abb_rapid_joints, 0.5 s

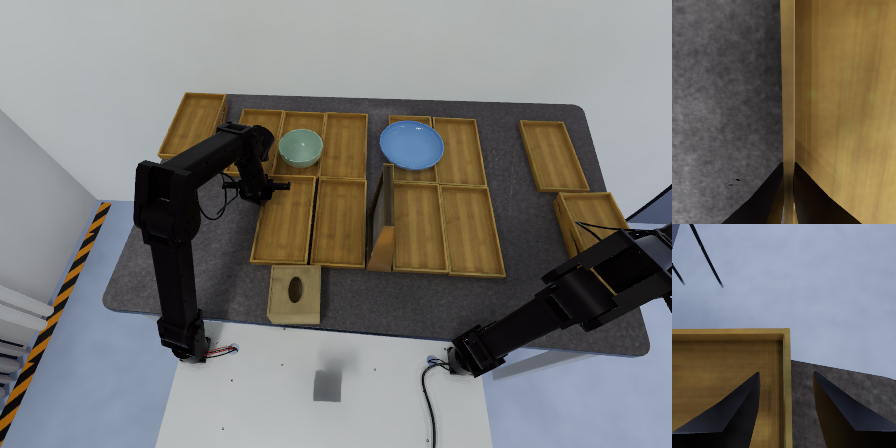R joints -62 99 66 -18 16 18, 171 -715 110, 4 -66 -75, -100 -7 1, 31. L joints -15 118 93 -65 1 -14, 377 198 50, -3 -1 -100, -1 -100 1, 5. Camera -135 -31 834, 50 3 -86, 4 -100 -1
T_ROB_R: MoveAbsJ [-62.0,99.4,66.4,-18.1,15.7,18.4], vmax, fine, tool0;
T_ROB_R: g_MoveTo 31.3;
T_ROB_L: MoveAbsJ [-14.8,118.3,93.5,-65.3,0.8,-14.3], vmax, fine, tool0;
T_ROB_L: g_MoveTo 5.4;

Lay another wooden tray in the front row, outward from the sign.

T_ROB_R: g_MoveTo 32.5;
T_ROB_L: MoveAbsJ [-14.3,118.7,88.4,-57.9,0.4,-13.5], vmax, fine, tool0;
T_ROB_L: g_MoveTo 0.0;
